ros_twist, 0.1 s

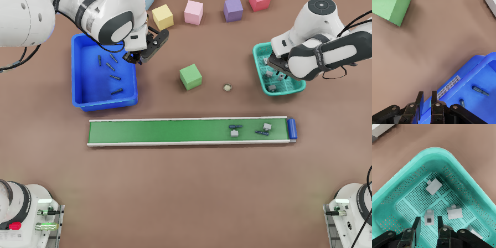R 468 -335 45, -1 0 -100, 53 85 0, 26. L 496 179 102, 0 4 -100, -80 60 3, 13. Camera -86 0 1038, 34 2 -94, 0 -100 -2

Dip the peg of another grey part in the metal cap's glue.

right_twist: {linear: {x: 0.000, y: 0.000, z: 0.000}, angular: {x: 0.00, y: 0.00, z: 0.00}}
right_gripper: {position: 0.025}
left_twist: {linear: {x: 0.133, y: 0.214, z: -0.052}, angular: {x: -0.06, y: 0.03, z: -0.42}}
left_gripper: {position: 0.014}
